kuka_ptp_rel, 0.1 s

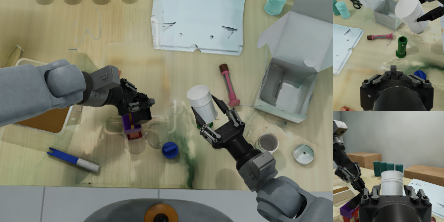R joints -49 19 -31 123 50 13 19, 458 -100 229, 81 57 -17, 58 -82 0, 57. L joints -51 -57 119 -101 -86 3 19, 482 41 158, 15 -59 -80, -98 -22 -3, 14. Camera 91 -19 1251, 32 1 -95, 3 -100 0

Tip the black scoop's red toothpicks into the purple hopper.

R: GRIP(16.1)
L: PTP_REL {A1 0.99, A2 2.13, A3 0.05, A4 0.06, A5 1.35, A6 -3.00, A7 0.34}
L: GRIP(0.0)
